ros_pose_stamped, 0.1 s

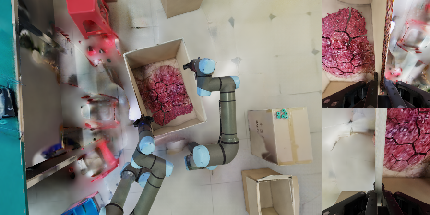R 754 -233 789, 35 0 -94, -4 100 -2, 8. L 485 160 794, 48 3 -88, -6 100 0, 10. Camera 485 86 1799, 3 -6 -100, -24 -97 5
right_pose: {position: {x: 0.7542, y: -0.2328, z: 0.7891}, orientation: {x: -0.023, y: 0.984, z: -0.006, w: 0.175}}
right_gripper: {position: 0.0076}
left_pose: {position: {x: 0.4848, y: 0.1597, z: 0.7939}, orientation: {x: -0.030, y: 0.968, z: 0.006, w: 0.249}}
left_gripper: {position: 0.0096}

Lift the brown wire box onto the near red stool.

right_pose: {position: {x: 0.7574, y: -0.2621, z: 0.7726}, orientation: {x: -0.020, y: 0.984, z: -0.006, w: 0.176}}
right_gripper: {position: 0.0001}
left_pose: {position: {x: 0.4886, y: 0.1290, z: 0.7745}, orientation: {x: -0.028, y: 0.968, z: 0.006, w: 0.248}}
left_gripper: {position: 0.0002}
